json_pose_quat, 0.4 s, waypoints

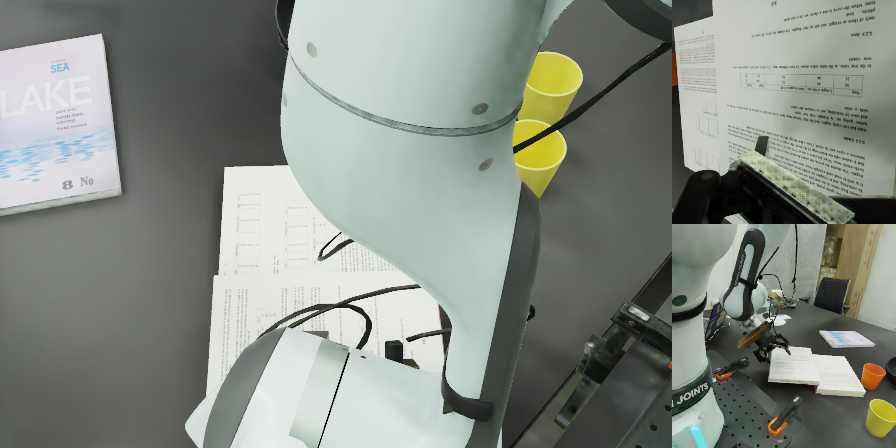R 400 150 54, 39 -57 -72, -53 50 -69, 87. Camera 152 389 823, 40 -42 -81, -72 -70 0
{"arm": {"position": [0.400, 0.150, 0.054], "rotation": [0.084, -0.340, 0.863, -0.364], "gripper": 0.087}}

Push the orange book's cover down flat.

{"arm": {"position": [0.392, 0.199, 0.099], "rotation": [0.096, -0.351, 0.864, -0.348], "gripper": 0.088}}
